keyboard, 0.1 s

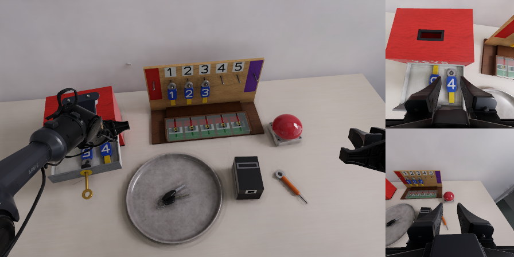R 315 390 288, -6 50 86, 100 1 7, 32. L -248 575 418, -16 87 48, 95 0 31, 44. Camera 698, 0 79 61, 100 0 0

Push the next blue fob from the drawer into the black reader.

L> a1 f10 w5
